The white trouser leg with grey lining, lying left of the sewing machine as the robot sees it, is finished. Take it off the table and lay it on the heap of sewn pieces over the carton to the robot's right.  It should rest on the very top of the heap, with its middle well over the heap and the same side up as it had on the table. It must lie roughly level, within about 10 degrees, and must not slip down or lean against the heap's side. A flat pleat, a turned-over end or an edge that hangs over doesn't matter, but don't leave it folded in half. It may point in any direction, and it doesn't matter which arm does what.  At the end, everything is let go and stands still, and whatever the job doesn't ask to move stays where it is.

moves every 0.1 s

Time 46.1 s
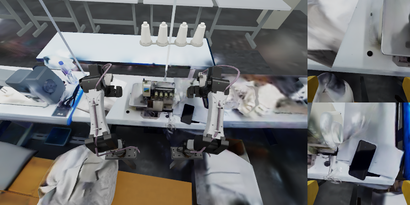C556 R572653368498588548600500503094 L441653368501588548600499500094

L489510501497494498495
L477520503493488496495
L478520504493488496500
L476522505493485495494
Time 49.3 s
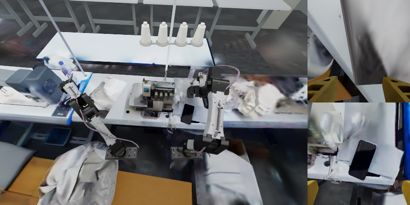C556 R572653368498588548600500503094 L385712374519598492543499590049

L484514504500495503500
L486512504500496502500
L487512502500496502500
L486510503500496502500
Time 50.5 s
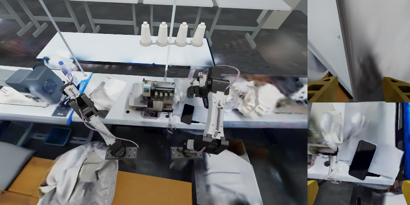C556 R572653368498588548600500503094 L382720375519598492540500592049

L491500501501498502500
L491501501500498502500
L493500501
L495500502
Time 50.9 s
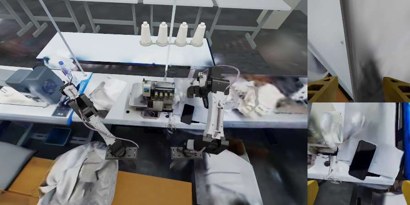C556 R572653368498588548600500503094 L380721375518598492539500592049

L497499501
L498499501
hold
hold
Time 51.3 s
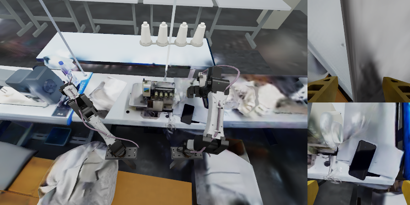C556 R572653368498588548600500503094 L380720375517598492539500592049

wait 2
L502503497
L503506495
L506508492
L509506489
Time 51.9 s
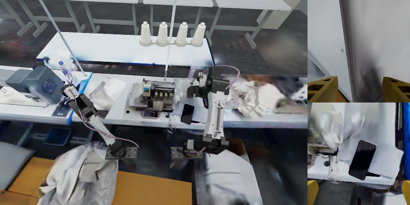C556 R572653368498588548600500503094 L380724375518598492538501592049

L508502490500500500500
L507498490
L507493490
L507493491
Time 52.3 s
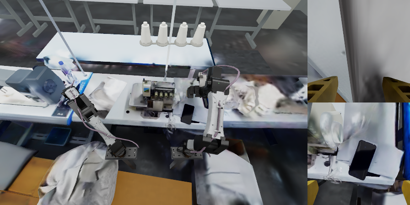C556 R572653368498588548600500503094 L381726373517598492538500592049

L506493493
L505493494
L505493495
L505493495
L505492495
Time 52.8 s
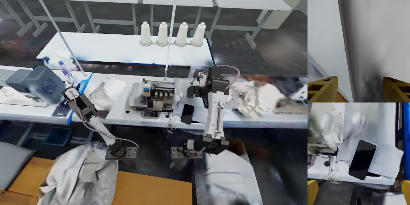C556 R572653368498588548600500503094 L382726372518598492538500592049

L503493496
L501494498
L500495500
L500496500
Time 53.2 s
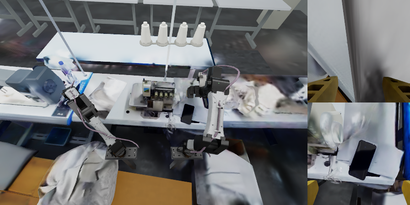C556 R572653368498588548600500503094 L382725372517598492538500592049

L500498500
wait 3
L500501500
L500503500
L500504500
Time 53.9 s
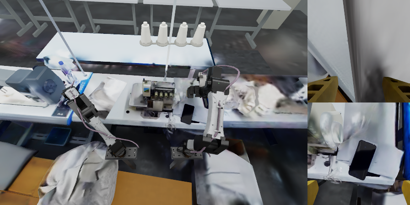C556 R572653368498588548600500503094 L382725371517598492538501593049

L500505501
L499506501
L500506501
L500507500
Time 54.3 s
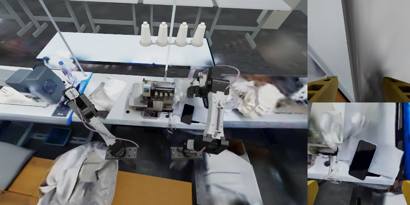C556 R572653368498588548600500503094 L382726372517598493538500593049

L500508500
L500508500
L500508500
L501510500
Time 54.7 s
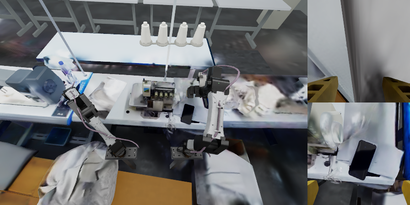C556 R572653368498588548600500503094 L382726372517598493538500593049

L501511500
L500500500500500500500
hold
hold
hold
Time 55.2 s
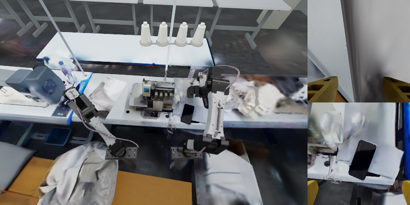C556 R572653368498588548600500503094 L382726372516598493538500593049

L499501501500500500460
L499502501500500500460
L499503501500500500473
L501503501500500500490
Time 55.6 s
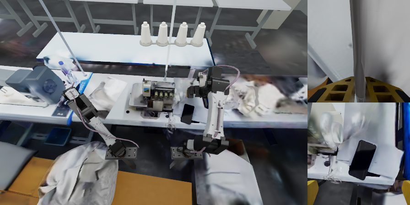C556 R572653368498588548600500503094 L382726371516598493538500593009

L501503502500500499492
L501503501500500499492
L501503501500500499492
L501503501
L501503501
L501503501
L501503501
L501503500
L501503500
L501503500
L501503500
L501503500
L501502500
L501502500
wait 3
L500486499506499497492
L501471498512498495492
L501465498514497494492
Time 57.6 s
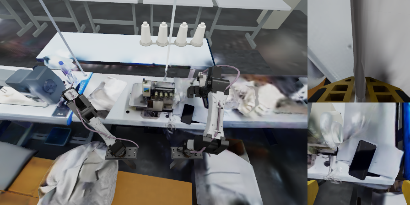C556 R572653368498588548600500503094 L382725371519598497536495593009

L500452498518497494492
L501442499521497495492
L502445501520497496492
L503443501521497496492
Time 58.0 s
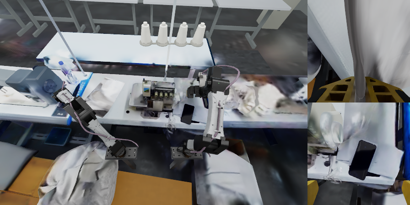C556 R572653368498588548600500503094 L381714370525596514531479593009

L505443500522497495492
L504448500520497496492
L504444500522497497492
L506441500524496497492
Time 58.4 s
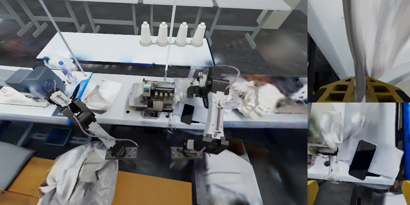C556 R572653368498588548600500503094 L381703369529591531525462589009

L506447501521497498492
L507445499522496498492
L509443499524496497492
L508450498521496498492
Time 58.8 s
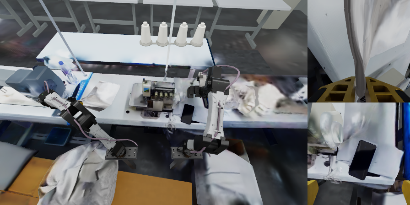C556 R572653368498588548600500503094 L381691369529582549519445581009

R500493501503505503500 L509446498522496498492
R499486502506511507500 L511443498524496498492
R499484502506511507500 L510450498521497498492
R498478503509514509500 L511446497522496499492
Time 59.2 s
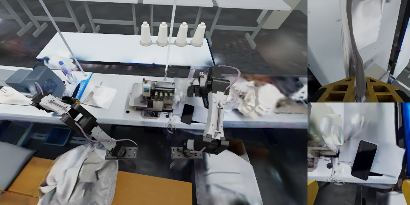C556 R572652368499587549600504496094 L381680368528572564513431571009

R498473503511515511500 L512443497523496498492
R498475503511514510500 L512447497521496499492
R498474503511514511500 L514444496521495499492
R498474502510514512500 L518442496522495499492
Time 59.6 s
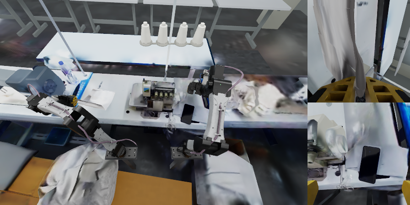C556 R571646368498583555598513484094 L383668367525560576509420559009

R498474503510514512500 L519441495522494498492
R498474502510513512500 L522439493521494499492
R498475501510513512500 L526439492519495498492
R498474501511513512500 L528440491519495498492
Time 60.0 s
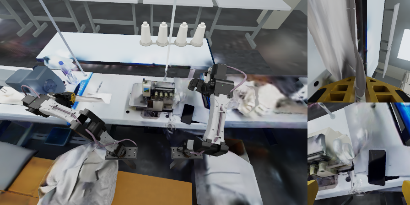C556 R571641369497580561593524473094 L387654366518546587508411545009

R498478501509510509500 L524452493515496498492
R498478500509510510495 L526454492514496497492
R498477500509510510495 L528454491514496496492
R498475500510511511500 L531449489515496497492
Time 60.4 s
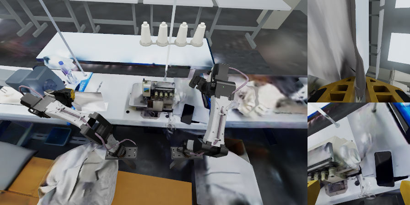C556 R570637369497576565588533466090 L391643365512535593508407535009

R499477500509509509500 L529456489512497496492
R499477499509509510500 L532458489511498496492
R498477499509510511500 L533460490511498495492
R498475499510510512500 L536457489511497496492
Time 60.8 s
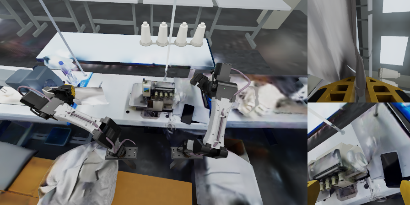C556 R570633369496572570582542461090 L397632363507526596509404525009

R498478498508508510500 L534464490509498495492
R498477498508508510500 L539469491506500494492
R497477498508509511500 L542474493504501494492
R497476497509510512500 L546473494504501496492
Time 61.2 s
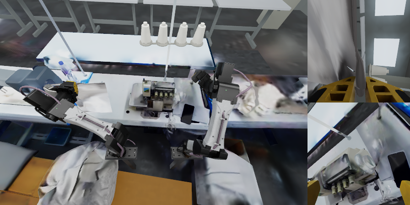C556 R569629368496568574574552457090 L406623361506520598506402519009

R498480497508508510500 L539477494503501498492
R497478497508507510500 L540481494501501499492
R497477497509507511500 L542485495499501499492
R497475497509509513500 L548482495498502500492
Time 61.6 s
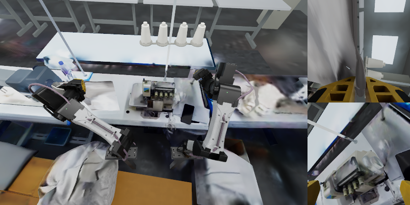C556 R569624368495563577565560455090 L418620361509521597502402520009

R498479497508507511500 L539480493
R498478496508507511500 L539477493501500504492
R497478495508507511500 L542479493500500504492
R497475495509508512500 L549479492498501503492
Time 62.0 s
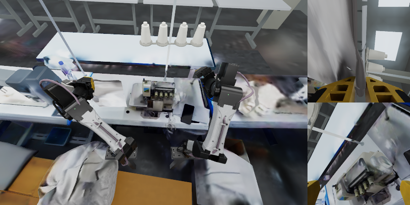C556 R568620367495559581556569453090 L430617362514524596503403524009

R498478496508506510500 L538479491500499504492
R497478495508506511495 L535480491501498504492
R497478495508506512495 L537483491500498503492
R496476495509507513500 L542482490500498502492
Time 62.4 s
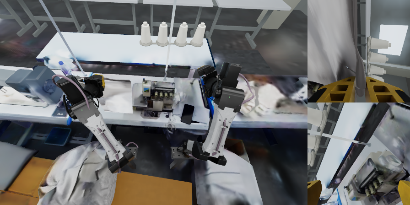C556 R568616366494554584545576454086 L445614363519528594507404527009

R497479495508506511500 L530482488501496502492
R497479494508506511500 L526483487502493501492
R496478494508505512500 L528485489502493501492
R496476493508506513500 L533485488503494500492
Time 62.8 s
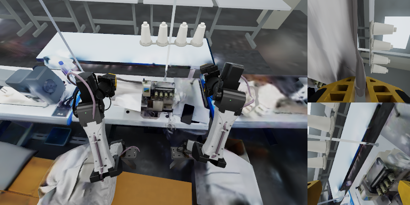C556 R567612364494549587534583455086 L460614362526532591510405530009

R497480494507505511500 L516483489504491500492
R497480493507505511500 L511482490506488499492
R496480493507505512500 L515481490508489499492
R496477492508505513500 L523481489508491498492
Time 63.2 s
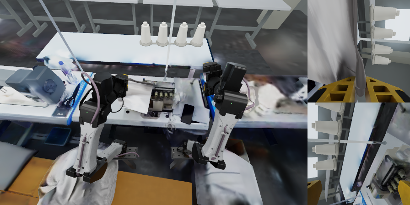C556 R566607362494545589523588458086 L475613360529531590514405529009

R497480493508504511500 L507484492506488498492
R496480493508504511500 L504485494506487497492
R496480492507504512500 L511485496507489497492
R495479492507504513500 L520484495507492496492
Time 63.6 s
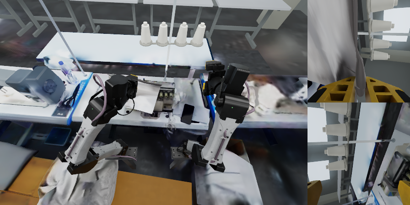C556 R565603360493539592512592462086 L485612359528529591515405526009

R496482493507503511500 L509486497506491496492
R495482492507503512495 L509486498506491496492
R495481491507503512495 L515484496507493495492
R495480491507503514500 L522484495507495495492
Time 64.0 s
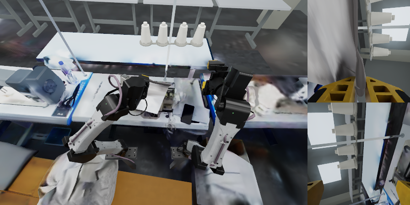C556 R564599357493533594500594467081 L498613360527528592516404524009

R495482492506502511500 L511485496505494495492
R497486494505501507500 L512485497505493495492
R498490496504501504500 L516482496506494494492
R499493498503500502500 L524481496507495493492
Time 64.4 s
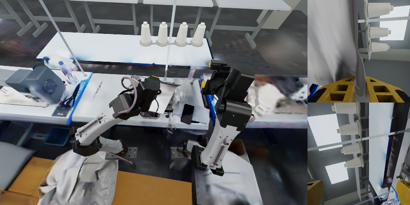C556 R563596356492530595493595469081 L509613359526525593516404521009

R499493498503500502500 L513484497505495494492
R499494498 L514484497505494495492
R499495498 L517480497506494494492
R499496498 L525480497506495493492
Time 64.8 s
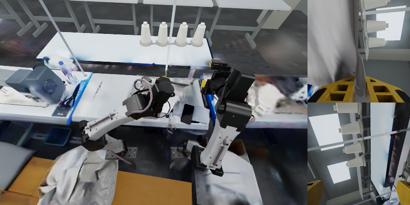C556 R563595356491529595492595471081 L521613359525522594515403518009

R500497499 L515484498505495495492
R500498500 L515484498505495495492
L518480497505496494492
L524480497505496494492
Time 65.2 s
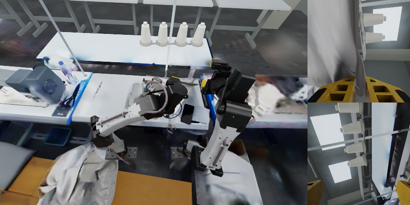C556 R563595356491528596492596472081 L532613360524518595514402515009

L517484497505496496492
L513484498504496496492
L508481498504496496492
L507479498504497496492
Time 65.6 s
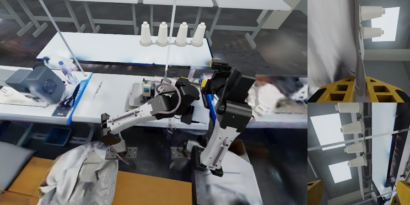C556 R563595356491528596492596472081 L541614360523516596513402514009

L505482497504497496492
L502483497504497497492
L500483497504498497492
L498482497503498497492
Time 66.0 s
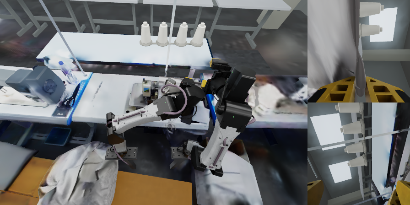C556 R563595356491528596492596472081 L546614360523514596512401512009

L498483497503498498492
L498483497503498498492
L498485497503498498492
L496484497503498498492
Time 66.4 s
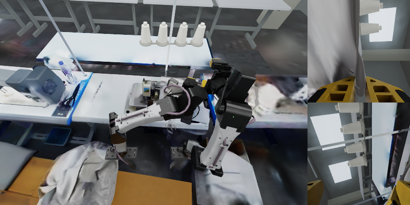C556 R563595356491528596492596472081 L549614360523514596513401511009

L493483497502498497492
L491482498502498497492
L490482498502498497492
L490484497502498497492
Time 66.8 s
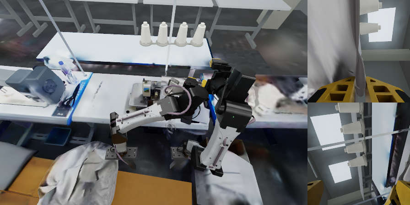C556 R563595356491528596492596472081 L549613360523513597512401510009

L490485497502498498492
L491487498
L492490499
L494493499
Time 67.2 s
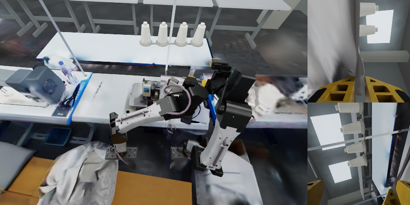C556 R563595356491528596492596472081 L548611360521511597511401509009

L496495499
L496495499
L496495499
L497496499
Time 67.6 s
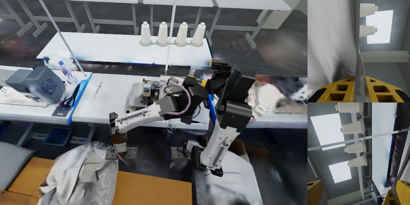C556 R563595356491528596492596472081 L547610360521511597511401509009

L498497499
hold
hold
hold
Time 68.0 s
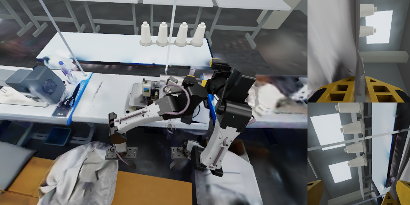C556 R563595356491528596492596472081 L547609359521511597510401509009

hold
hold
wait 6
R499514506494500500500
R499525511490499500500
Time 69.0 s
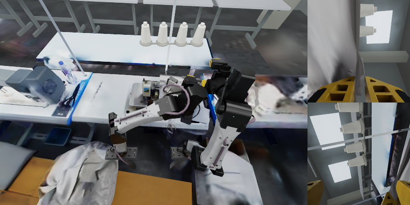C556 R563595356491528595492595471081 L547609359521511597510401509009

R500533514487499501500
R502530512488500501500
R501528511489500501500
R500526509491500500500
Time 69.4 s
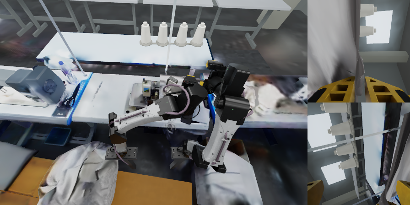C556 R563602360490538592491592462081 L547609359521511597510401509009

R499525507491500500500
R500523506492500500500
R500519504493500500500
R500518504493500500500
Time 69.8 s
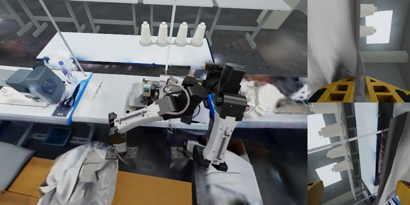C556 R563607362489543590491590457081 L547609359521511597510401509009

R499517504493500500500
R499519504493500500500
R500519504493500500500
R500517503494500501500
